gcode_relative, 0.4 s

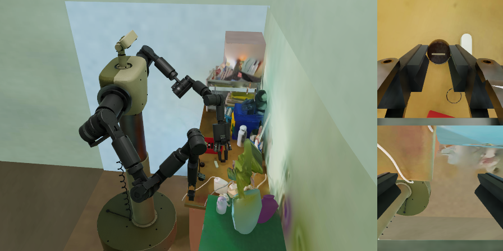R 394 -409 111, -2 2 -100, 0 -100 -2, 78. L 541 -67 41, 12 -43 -89, -97 -26 0, 23. Camera 472 -1314 1110, -9 82 -56, 99 10 0

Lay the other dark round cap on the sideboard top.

T2 G91 G1 X-0.1 Y0.2 Z-7.5 A-0.2 B-0.1 C0.2 S37.4
